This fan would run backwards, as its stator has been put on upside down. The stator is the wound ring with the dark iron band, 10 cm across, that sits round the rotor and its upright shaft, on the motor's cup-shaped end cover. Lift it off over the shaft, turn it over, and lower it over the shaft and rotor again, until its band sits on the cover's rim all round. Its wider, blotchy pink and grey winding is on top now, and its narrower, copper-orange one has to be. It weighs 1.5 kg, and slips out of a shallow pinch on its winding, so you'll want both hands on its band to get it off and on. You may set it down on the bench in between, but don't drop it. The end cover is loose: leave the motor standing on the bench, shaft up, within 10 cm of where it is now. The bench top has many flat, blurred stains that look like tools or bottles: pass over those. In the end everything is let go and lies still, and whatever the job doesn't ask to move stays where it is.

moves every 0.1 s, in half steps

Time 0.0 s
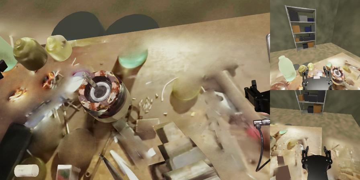C557 R511655329500558582600500499071e516648203 L378625349541529586590500457071e363650227

R496474501500492500500 L502504500500506502500
R491446502498484498500 L504506499497512506500
R486428508501476496500 L506510499494522509500
R478430510501468496500 L510510500494528511500
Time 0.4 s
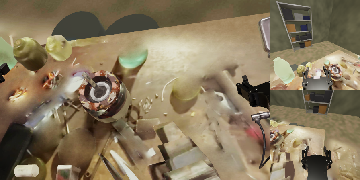C557 R506646329488559580599502514071e525644208 L379627348550533580585502447071e357647229

R472442509500464492500 L512512500495530513500
R467450512498464491500 L516514499495530513500
R448462514497464493500e581432555 L520516500493530513500
R446466518500466492500 L522516500494530511500
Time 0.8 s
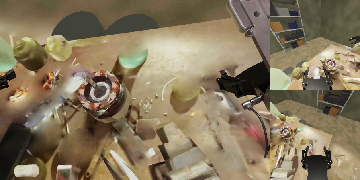C557 R497637331470561573592499539071e543632217 L383630348562541567571506430071e345641235

R463480511499480496500 L514508501497520507500
R461486513498480498500 L515510499497518507500e454466516
R440494513498472498500e540442546 L525512497496524509500e445456522
R457492514501478496500e539440538 L515514499496518509500
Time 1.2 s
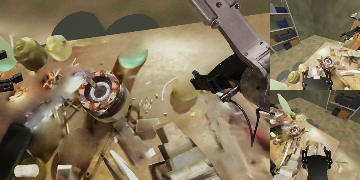C557 R486635333458563566584499554071e549624226 L387632347569546556560507420071e337635239

R461496513499480494500 L516514499494520509500
R440498513497472495500 L523516498494524509500
R453496513498478498500e510462545 L516512501497518507500e463458523
R452498515500478498500e508460544 L518514500497520507500e461452525
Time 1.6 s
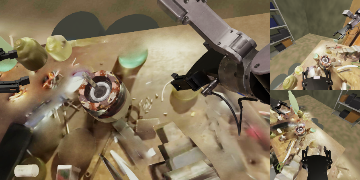C557 R476635334449565557574498568071e552617235 L391634347574551544547507412071e332629244

R444504516499472496500 L519522498495524513500
R455502512498478498500 L516516499496518509500
R452502515500478498500 L516514499497518507500
R438508514498472498500 L521520498494524509500e482454541
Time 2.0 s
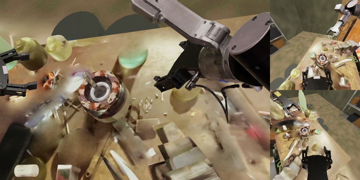C557 R466637336441566546560498580071e550612244 L395638346576557531533507406071e329623251

R449506510498478498500 L516516501497520507500e477450532
R451508513500478498500 L510520502498518510500
R440516513498472498500e475472556 L519524498496524509500
R451512511498478498500e476474548 L520518500497518507500
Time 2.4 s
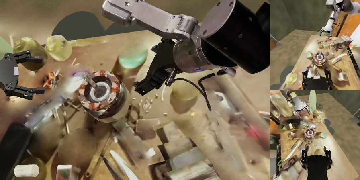C557 R455640338435568534545499589071e545608254 L398643346576562518519506402071e328616259

R454516516499476496500 L520518502497520507500e506472542
R446524514499470496500 L521524498494526509500e509466549
R459518510498480498500 L510520500496518509500
R472520509498482498500 L509516504498516508500
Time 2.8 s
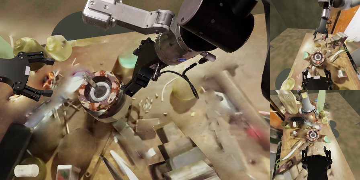C557 R446644340431569522530499595071e539605262 L401647346574567506504504400071e330612266

R476528506498478498500 L510522500497520507500
R476528506498478498500 L510522500495518505500
R487516506498488498500 L504512501497510506500
R493514505500494498500 L498510502499506504500
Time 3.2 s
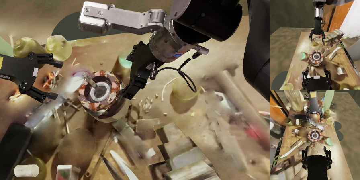C557 R442648340430570513518500598071e534604267 L403650346572569497494501400071e331607272

R495516503500494500500 L500510500500506502500e498478512
R496518501500494500500 L498512500e498476510
R498516502500496500500 L496510501499504504500
R496516499500496500500 L498510500
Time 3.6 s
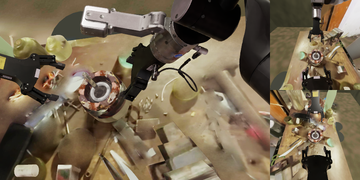C557 R442651341430570511515499599071e533604268 L403652345571570494491500400071e331604274

R496516499498496500500 L502508500500504502500
R496516499498494500500 L502510498e500480510
R498512502 L502508498500504500500e498476510
R500506502 L494506501
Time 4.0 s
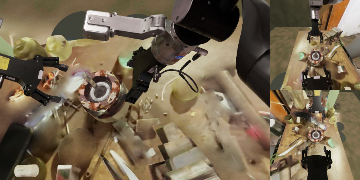C557 R441654341429570508512500599071e531605269 L403654345571570492489500401071e331602275

hold
hold
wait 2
R489528502 L509528498
R481556502 L515558495
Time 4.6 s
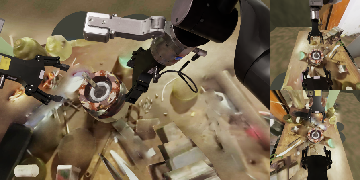C557 R440657341429570509512500599071e530606269 L404657346571570493489501401071e332602275

R482560499 L514562491
R484554499 L512556492
R483548503 L513550496e509502508
R486540499 L511542494e506498509
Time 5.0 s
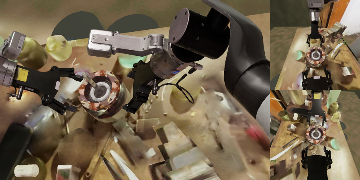C557 R437667341429570508512500599071e526610270 L407668344571570492489500401071e334605276

R485528501 L509530496
R483522503 L515520499
R488516500 L513514496
R488508500 L511508496
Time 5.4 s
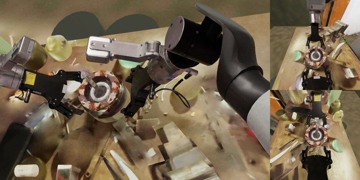C557 R434671342429570508512500599071e523611270 L409671344571570492489500401071e335605277

R487502502 L513504498
R484500501 L517504497e502488509
R487500502 L515502497e500486508
R490496500500500500500 L509498496
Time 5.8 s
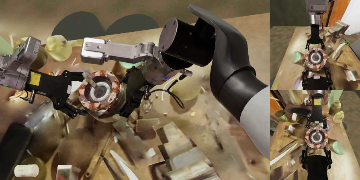C557 R431671342429570508512500599071e521611271 L411671344570571492489500401071e335604278

R490492498502498502500 L511494496500502498500
R489492496 L511494496
R489490496 L513492496
R489492496500498502494 L513492496501502496494
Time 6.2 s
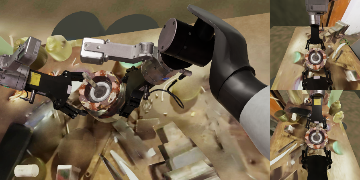C557 R431671342430570508512500599071e521611271 L411671344570571492489500401071e335603278

R489492496499498504494 L513492496501502496494
R489492496499498504494 L513494496501502496494e501490506
R487492495502498502504 L513494496501502496504e501488506
R487492495 L513494496
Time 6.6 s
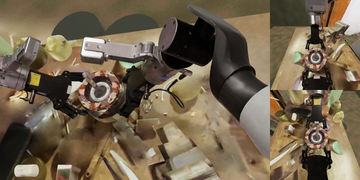C557 R431671342429570508511500599070e521611271 L411671344571570492489500401070e335602278

R487492495 L513494496
R487492495 L513494496
R487492495 L513492496
R487492495 L513492496
R487492495 L513494496
R487492495 L513494496
R487492495 L513494496
R487492495 L513494496
R487492495 L513492496
R487492495 L513492496
R487492495 L513494496
R487492495 L513494496
R487492495 L513494496
R487492495 L513492496
R487492495 L513492496
R482484497 L517488497
R478478496501496504500 L521482498
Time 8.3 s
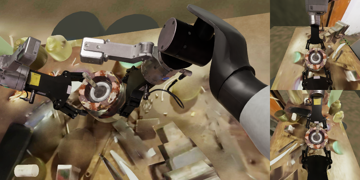C557 R431671342430571508512500599070e521611271 L411671344570571492489500401070e335602279

R478470498503496507500 L522474500501504494500
R476464499502496509500 L524468503503504493500
R476448499503496507500 L524454503503504493500
R478436500503496507500 L524442501503504493500
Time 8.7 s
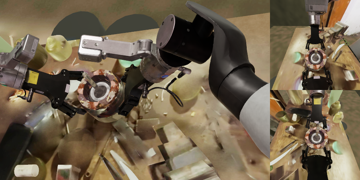C557 R431668342430571508512501599069e522610271 L411668344570571492489500401069e334601279

R478416500505496507500 L524420501503504493500
R478402498503496507500 L525406499503504494500e487464502
R480386498503496507500 L525390499503504494500e487458502
R482380497505496507500 L525384499503504494500
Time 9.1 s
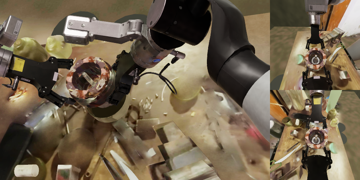C557 R431654342430571508512501599069e524605272 L411654344570571492489499401069e332595278

R485378495505496507500 L527382497503504493500
R487378495505496507500 L527382497503506493500
R499390494505498505500 L537392497503506493500
R512400492505498505500 L550402495503508494500
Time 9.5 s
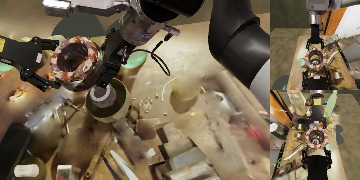C557 R434636342430571509513500599069e528598273 L414636344570571491488499401069e331589279

R533426490503500505500 L571428493503510494500
R547444491503502505500 L585444492505510495500
R531464490501500504504 L567464491503510494500e524478525
R533474490503500505500 L569474491503510494504e528480526
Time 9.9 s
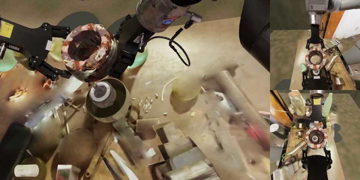C557 R444630341430571511516500599068e536595269 L424630344570570489485500401069e336587284

R543482488503502505500 L582482489503512496500
R549484487503502505500 L588484489501512496500
R547490489503502505500 L586490488501512494500
R551496490503502505500 L590496487501512494500
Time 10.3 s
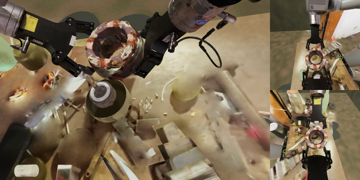C557 R457631340431571515520500598068e543595263 L437631344569571486480500402068e343586289

R551500488501502504500 L591500485501512494500
R549508487501502504500 L589508485501512496500
R547514489503502505500 L587514484501512496500e553500529
R547518489503504505500 L589518485499512494500e558500528
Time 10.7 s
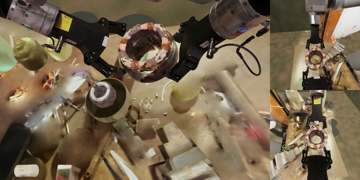C557 R470636338432571517525500597068e549596256 L450636343569571483476500403068e352588294

R520502494503500505500 L560502485499508494500
R517506495503500507500 L558506487501508494500
R525518495505500507500 L568518487501510494500
R538530493503502505500 L583532484499510494500
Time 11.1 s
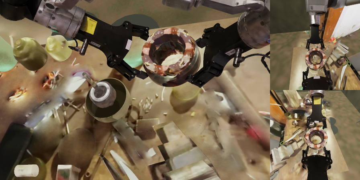C557 R479643338432570520528500596068e552598251 L459643343568571481473500404068e360589297

R515512495 L558514483499508494500
R509516498 L554518484499508494500
R513530498503500505500 L558530485501508494500
R522544494 L567544482499508494500
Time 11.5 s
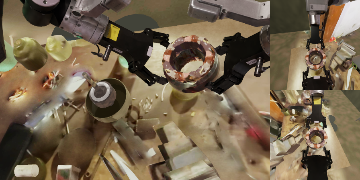C557 R486651337433571521530500595067e554600247 L466651343568571480471500404068e368593298

R513548496503500507500 L561546481499508494500
R506550499503500507500 L556550484499508494500
R498538500503498505500 L546538483499508494500
R492536500503498505500 L540536483499506494500
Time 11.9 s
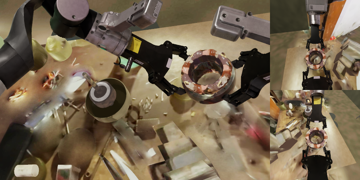C557 R491663336433571523532500595067e554603245 L472663343567571478469500405067e376599299

R485540503505498505500 L535540486499504494500
R483538503503498505504 L531540486499504494500
R479528504503496507500 L527528485499504494500
R477512504503496507500 L523514486499504494504
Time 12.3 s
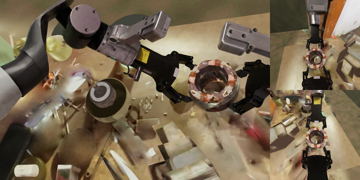C557 R492673336433570523532500595067e552606245 L472673343567571478469500405067e380603298

R479506502 L523506486499504496500
R482500500502498502500 L519502487
R486500497 L515500487500502498500
R488500498500498500514 L508502489500502500514
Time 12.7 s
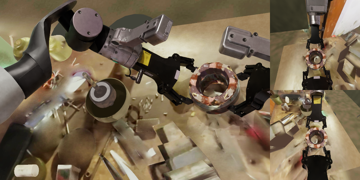C557 R492675336433571523532500595067e552607246 L472674343567571478469500405067e381604297

R493502497 L506504491
R505500493 L493504497500502500500
R518498491500500500500 L479502502
R520484494496502491500 L475486505
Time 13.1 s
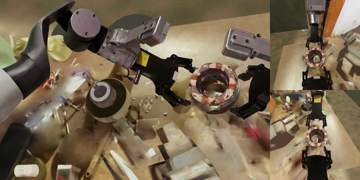C557 R494675335434572522532500595070e553606245 L471674342567571477468500405070e379603297

R513468496495502485500 L476470508
R485446495492500476494 L478458506
R467438490490498467494 L478456506500496498500
R453450491492496468488 L475456503499494496500
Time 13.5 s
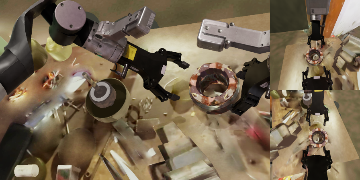C557 R492666333449584517533501594064e553601248 L466667343568570478469500405070e373600298

R453470493494498470488 L473456503499494496500e453474499
R458490488492498476488 L473458503499494494500e456476497
R465494489495496483489 L475466503499494496500
R475498493497498485492 L477476502499494496500
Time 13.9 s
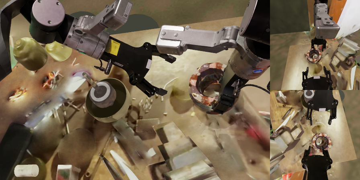C557 R485665331463592512532500595048e550598255 L461660343571567480473500404070e365597297

R481498494498500489500 L485478501499494496500
R485498495497500493500 L488482500499494496500
R490500498 L490484500501496496500
R490500498499500496500 L490486500501496496500
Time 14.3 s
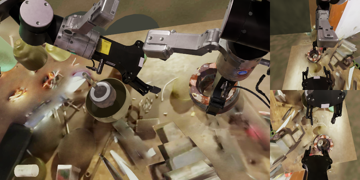C557 R482665330467594511532500595046e548597258 L459656343574565482476501403070e360596296

R494502497499500494500 L490488500499496496500
R493500497 L490488500
R492500498499500496500e496484511 L492490500498496498500
R494500499e496484509 L496492499
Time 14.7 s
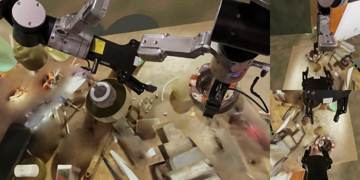C557 R480665329470595510532500595046e547596259 L458654343575564483478500403070e357596295

L498496500
hold
hold
hold
R497518504
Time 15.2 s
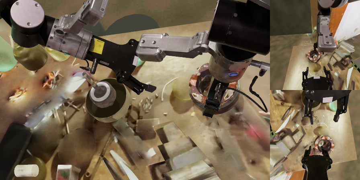C557 R480665330471595510532500595046e546595260 L458654343575563483478500402070e357596295

R493538505
R491546502
R494540501
R493530503
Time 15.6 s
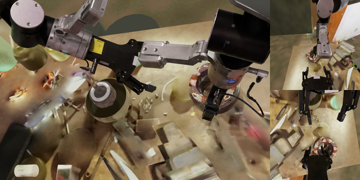C557 R479672331471595510532500595046e544598260 L457654343575563483478500402070e357596295

R494524501
R496516499500500500460
R498510500500500500460
R498506500500498500466 L478484498499498496476
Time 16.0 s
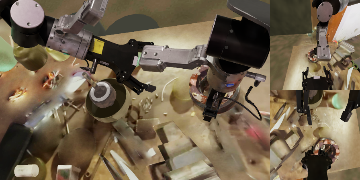C557 R478675331471595510532500595024e544600261 L457653343576563483478500402067e356596294

R500504502500498500476 L458466494499498494476
R500504502500500500476 L446458494500498492483
R500504500500500500476 L451456488500498490500
R500498500 L453456489500498488500
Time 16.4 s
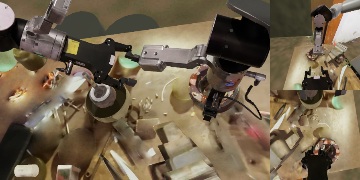C557 R478675331471595510532500595024e544600261 L448646341580558484480501402047e346594290

R500492500 L458458488501498486500
R498474500503496507490 L462460484499498485500
R496456499505492515490 L463462483499498485500
R487434502511492529490 L467460481499496484500
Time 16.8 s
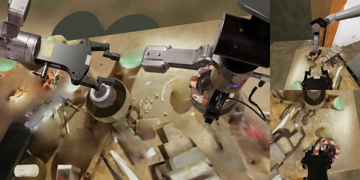C557 R478672329464593509529502596024e546599258 L440637338586549486482502402047e337593284

R482420509515492538490 L467460479499496484500
R481418504516492542490 L470460476498496479500
R482420500514492542490 L470458474498496477500
R478420496512492541490 L471460472499494475500
